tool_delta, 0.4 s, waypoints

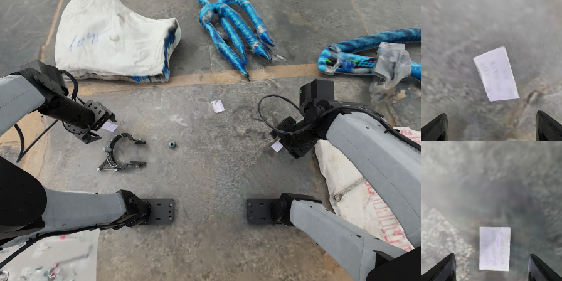R 230 513 154, 0 99 11, 67 8 -73, 58. L -351 503 201, -1 100 9, 59 -7 80, 68. Camera 546, 0 95 30, 100 0 0

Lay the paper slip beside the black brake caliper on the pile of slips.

R494503523495492502501 L517506535507494474501
